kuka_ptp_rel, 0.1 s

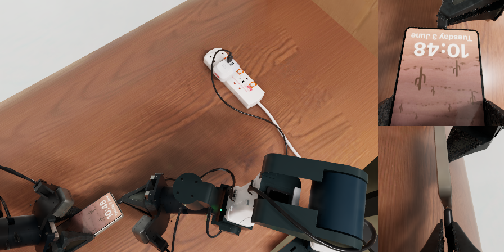R joints 39 109 28 65 -12 -69, 321 36 87, 63 72 -29, 45 -3 89, 10. L joints 0 127 94 -83 44 90, 334 146 96, -30 -70 -65, -90 -1 43, 78. Camera 151 -1 781, 31 -23 -92, -59 -80 0

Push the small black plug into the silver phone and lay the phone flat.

R: PTP_REL {A1 0.10, A2 -0.02, A3 -0.08, A4 0.21, A5 0.30, A6 -0.19}
R: GRIP(20.1)
L: PTP_REL {A1 -0.09, A2 -0.03, A3 0.05, A4 0.00, A5 -0.15, A6 -0.11}
L: GRIP(61.8)
